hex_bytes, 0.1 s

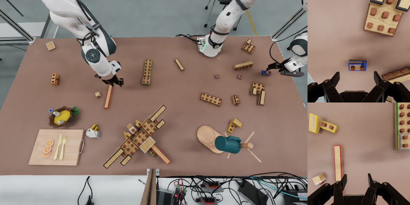R -287 822 436, 2 100 8, 100 -1 -8, 60. L 928 858 577, 4 97 26, -99 0 17, 89. Camera 939, -2 94 34, 100 2 0

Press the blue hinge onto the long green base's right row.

7C676D81D80B7E7802566800800800800800800007
